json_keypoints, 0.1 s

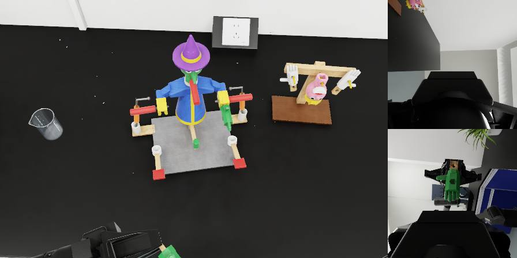R 139 -32 363, 9 100 3, 9 2 -100, 45. L 220 43 369, 29 -96 -1, -3 -2 100, 16. Camera 135 -4 824, 49 -2 -87, -3 -100 1
{"right": {"points": [128.0, -151.4, 359.8, 135.7, -32.6, 395.5, 141.6, -31.2, 331.2]}, "left": {"points": [184.5, 158.0, 370.2, 219.2, 43.0, 387.3, 220.1, 43.5, 351.6]}}

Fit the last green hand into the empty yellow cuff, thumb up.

{"right": {"points": [142.9, -149.9, 359.9, 164.8, -34.7, 401.1, 167.1, -30.3, 335.9]}, "left": {"points": [184.6, 158.1, 370.5, 219.6, 43.3, 379.7, 220.1, 43.6, 359.7]}}
